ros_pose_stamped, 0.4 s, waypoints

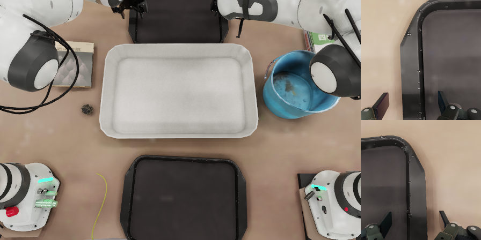R 728 -170 40, 24 10 -97, 3 -100 -10, 76. L 708 226 41, 14 0 -99, 3 -100 1, 76. Camera 1 3 860, 28 1 -96, 2 -100 0
right_pose: {position: {x: 0.7275, y: -0.1702, z: 0.0404}, orientation: {x: -0.991, y: -0.007, z: -0.121, w: 0.049}}
right_gripper: {position: 0.0764}
left_pose: {position: {x: 0.7081, y: 0.2256, z: 0.0413}, orientation: {x: 0.997, y: 0.013, z: 0.072, w: 0.003}}
left_gripper: {position: 0.0762}

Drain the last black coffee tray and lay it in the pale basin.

right_pose: {position: {x: 0.7267, y: -0.1709, z: 0.0404}, orientation: {x: -0.991, y: -0.007, z: -0.120, w: 0.050}}
right_gripper: {position: 0.0758}
left_pose: {position: {x: 0.7090, y: 0.2267, z: 0.0362}, orientation: {x: 0.998, y: 0.013, z: 0.069, w: 0.002}}
left_gripper: {position: 0.0759}
